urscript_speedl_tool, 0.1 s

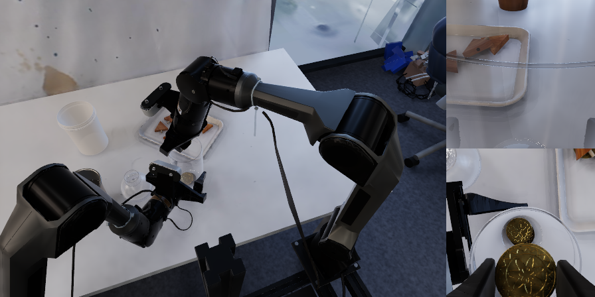R -91 529 412, -23 96 16, 53 -1 84, 38. L -94 665 411, 36 34 87, 92 0 -39, 82. Camera 718, 0 81 59, 100 0 0

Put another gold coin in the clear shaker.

speedl(in_tool([-0.021, 0.009, 0.091, 0.00, 0.04, 0.01]), a=5) # right
rq_move(187) # right
speedl(in_tool([0.000, 0.000, 0.000, 0.00, 0.00, 0.00]), a=5) # left
rq_move(71) # left
